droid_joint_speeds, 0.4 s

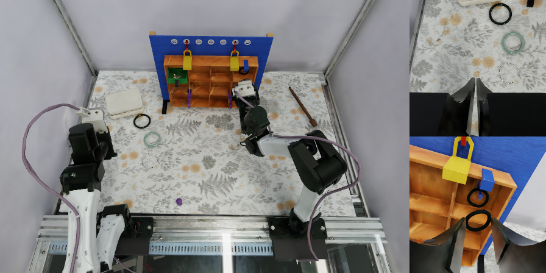R joints 32 103 49 68 27 -24, 465 -123 248, 97 7 22, 0 -96 28, 35. L joints 7 40 49 -44 0 1, 227 343 227, 81 13 -56, 15 -99 -2, 4. Camera -176 25 981, 50 0 -87, 0 -100 0

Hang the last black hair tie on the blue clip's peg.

[0.01, 0.01, 0.00, 0.03, 0.01, -0.01, 0.76, 0.00, 0.00, 0.00, 0.00, 0.00, 0.00, 0.96]
